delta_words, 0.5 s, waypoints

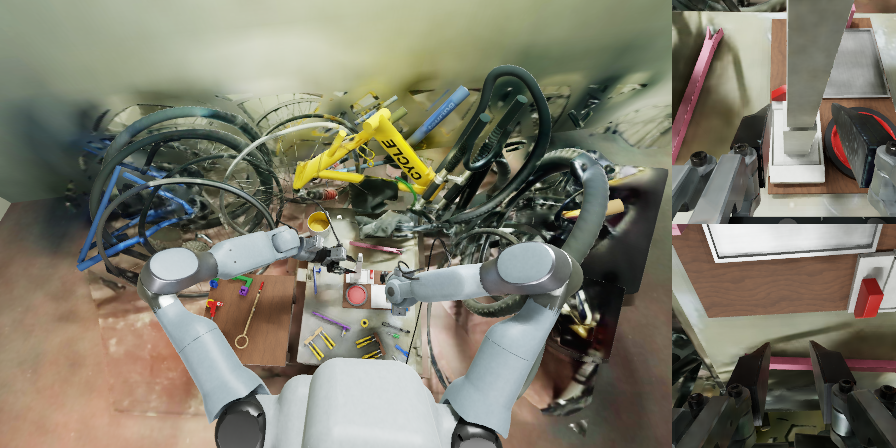R 188 1108 363, 4 88 47, -100 1 6, 27. L 54 1066 372, 77 64 -5, -6 -1 -100, 39. Camera 1187, -1 89 46, 100 1 0

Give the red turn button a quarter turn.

R left 30 down 4 near 6 tipaway 0 close 1 L left 50 up 20 away 30 tipaway 1 ccw 8 tipright 1 open 1
